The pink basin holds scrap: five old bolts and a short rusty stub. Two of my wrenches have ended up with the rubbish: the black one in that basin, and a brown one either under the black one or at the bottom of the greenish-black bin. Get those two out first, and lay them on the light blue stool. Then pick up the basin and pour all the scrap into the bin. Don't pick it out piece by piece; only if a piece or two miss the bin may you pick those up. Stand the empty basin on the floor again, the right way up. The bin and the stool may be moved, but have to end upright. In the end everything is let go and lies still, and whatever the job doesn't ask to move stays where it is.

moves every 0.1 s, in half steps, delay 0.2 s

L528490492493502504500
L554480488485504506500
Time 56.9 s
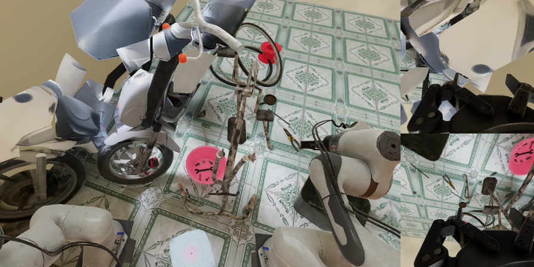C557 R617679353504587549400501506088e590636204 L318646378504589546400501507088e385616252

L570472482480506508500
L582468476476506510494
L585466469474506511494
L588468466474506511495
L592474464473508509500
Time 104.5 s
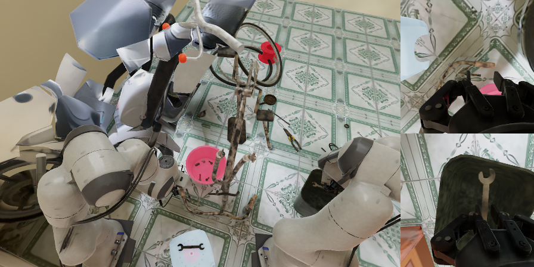C557 R678777342499600495543505590026e621621302 L471787344500600500460500592048e440622307

R488482490
R489482492
R491484496
R494490497
R496496497
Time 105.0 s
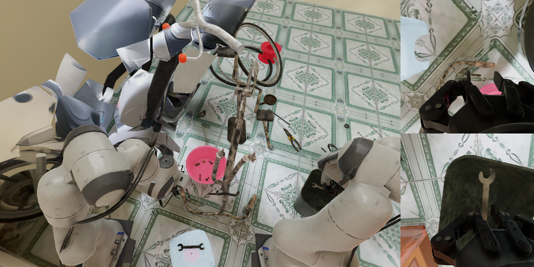C557 R676775340499600494544506590026e620620301 L471787344500600500460500592048e440622307

hold
R503504501
R503504501
R504504503
R504504503
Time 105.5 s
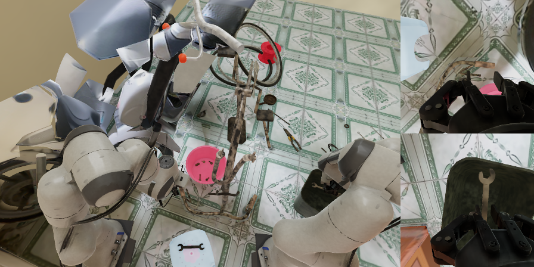C557 R675774340499600494544506589026e619618299 L471787344500600500460500592048e440622307

R504504503
R504504503
R504504503
R504504503
R496492502
R488480504
R465450507498498501490
R444418509496496502490
R419384508499494503490
R399360505502494504490
R415388497
R409386489505496504490
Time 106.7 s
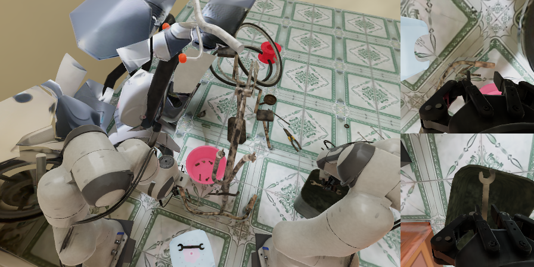C557 R670766342499599489541510591026e615615293 L471787344500600500460500592048e440622307

R406384483504496503490
R393374481504494503490
R383364484505492502490
R379360479507490501490
R378360473507488501490
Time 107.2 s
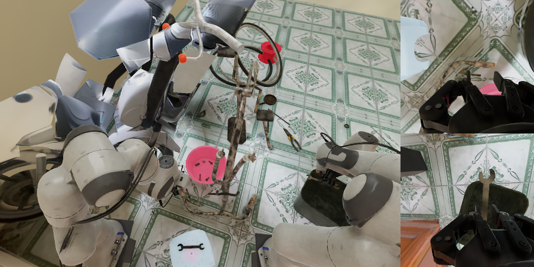C557 R655745342498599488538512592026e605609269 L471787344500600500460500592048e440622307

R378364464510488502490
R380368459512488501490
R379372454514488502490
R376376452515488503490
R375382450515488503490
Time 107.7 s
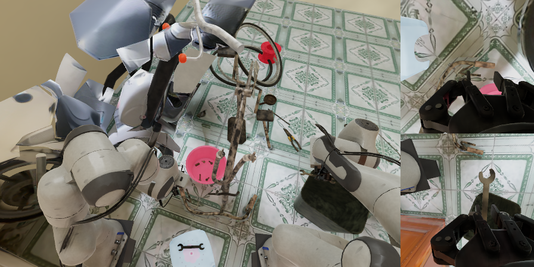C557 R636721338499599489531511594026e596612241 L471787344500600500460500592048e440622307

R374386448515486503490
R380398447515486503490
R386406449515486503490
R387408446515486503490
R386408444515486503490
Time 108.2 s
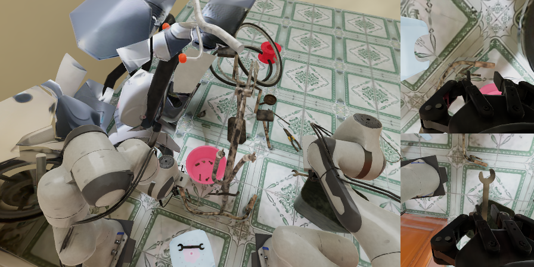C557 R616699329500600494523506597026e591625216 L471787344500600500460500592048e440622307

R382408442515486503490
R381408440515486503490
R389420443515488503490
R398430447513488504490
R406440449512488505490
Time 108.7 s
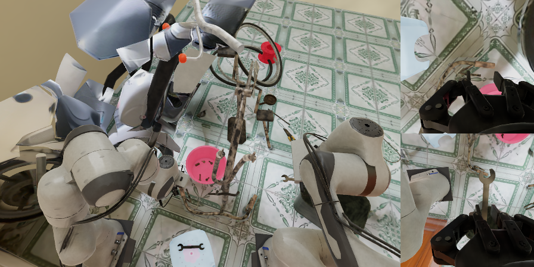C557 R598684318501600501515499599026e591639201 L471787344500600500460500592048e440622307

R409450450509488504490
R407454451507490505490
R407458451506490503490
R404464449506490503490
R403468447506490503490
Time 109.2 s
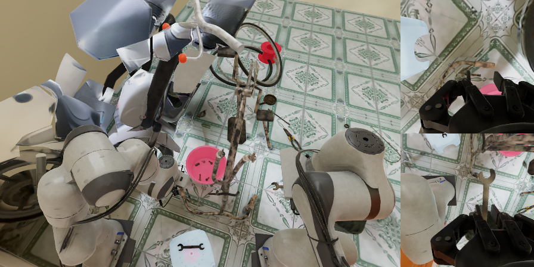C557 R582673307501600506509493599026e592650194 L471787344500600500460500592048e440622307

R402474445506490503490
R400484446505490504490
R398494447504490503490
R398502447502492504490
R398514451502492504490
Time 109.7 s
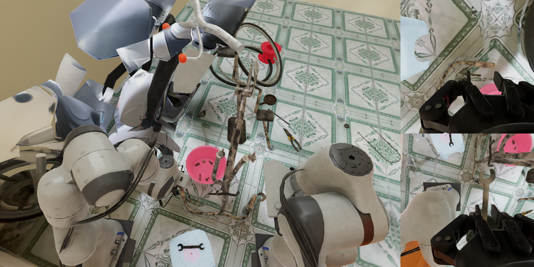C557 R569669298501600509505491599026e593656191 L471787344500600500460500592048e440622307

R398522456500492504490e509522491
R399530458499492503490e512516494
R402540463497494504490
R404548467496494505490
R405556473496494505490
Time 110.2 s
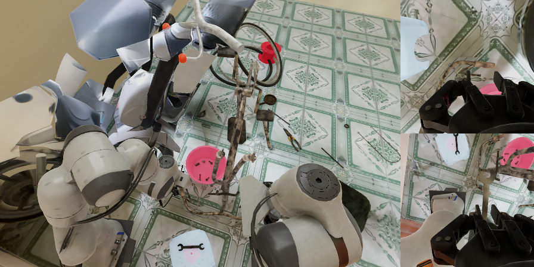C557 R552673288502600509501491600026e594661189 L471787344500600500460500592048e440622307

R408564480496494505490
R411572485497496504490e506504499
R414576491498496505490e511500499
R418580490497496506490
R420582490495496507490
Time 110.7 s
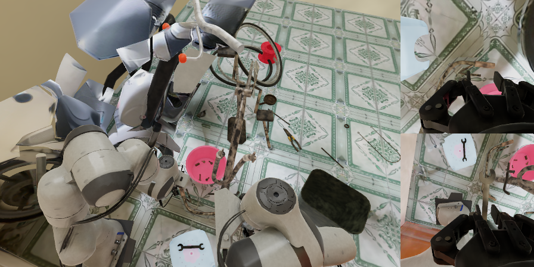C557 R539683283503600506500494600026e594662189 L471787344500600500460500592048e440622307

R422584489495496507490
R425586489495496507490e509488504
R427588490495496507490e510484506
R428590488495496507490
R432592486495496507490
